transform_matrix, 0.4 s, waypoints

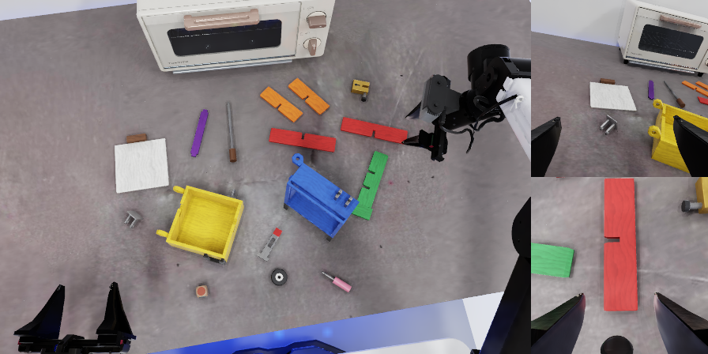R 478 -328 39, 19 46 -87, 92 -38 0, 55. L 233 273 139, 97 -16 -16, -12 -97 22, 88. Camera 153 10 764, 34 -4 -94, -14 -99 0
right matrix: 0.332 0.925 0.186 0.478 0.803 -0.381 0.458 -0.328 0.495 -0.003 -0.869 0.039; gripper: 0.055
left matrix: 0.189 -0.121 0.974 0.233 0.197 -0.967 -0.159 0.273 0.962 0.222 -0.159 0.139; gripper: 0.088

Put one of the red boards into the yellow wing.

right matrix: 0.320 0.928 0.190 0.483 0.802 -0.372 0.468 -0.315 0.505 0.002 -0.863 0.013; gripper: 0.054
